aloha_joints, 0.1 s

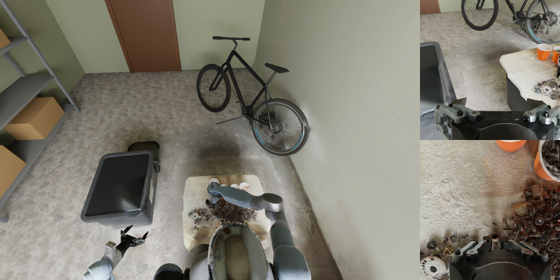R joints 3 79 -62 65 147 -25 65, 484 40 14, 1 8 -100, -8 -99 -8, 14. L joints 97 -70 -88 -114 -12 27 69, 302 456 238, 77 -30 -56, -37 -93 0, 103. Camera -48 61 1356, 67 -3 -74, -5 -100 -1
[1.693, -1.216, -1.544, -1.982, -0.203, 0.474, 1.208, 1.00, 0.047, 1.381, -1.083, 1.142, 2.566, -0.437, 1.141, 0.14]

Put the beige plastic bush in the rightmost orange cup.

[1.693, -1.216, -1.544, -1.982, -0.203, 0.474, 1.208, 1.00, 0.069, 1.350, -1.070, 1.194, 2.597, -0.431, 1.182, 0.00]
